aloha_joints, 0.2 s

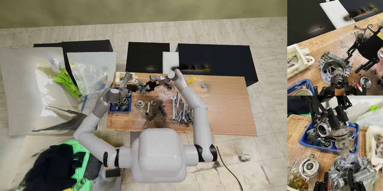R joints 66 13 -81 -36 42 -7 68, 510 24 153, -12 83 -54, 99 14 0, 40. L joints -42 53 45 -107 -87 53 15, 494 116 228, 52 -52 -68, -56 -81 19, 18. Camera 75 59 1220, 32 -1 -95, -6 -100 -1
[-0.734, 0.924, 0.779, -1.870, -1.525, 0.918, 0.262, 0.26, 1.154, 0.227, -1.408, -0.633, 0.732, -0.126, 1.195, 0.57]

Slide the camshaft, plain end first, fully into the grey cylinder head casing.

[-0.782, 0.905, 0.830, -1.826, -1.553, 0.929, 0.282, 0.00, 1.145, 0.213, -1.412, -0.605, 0.731, -0.141, 1.199, 0.58]
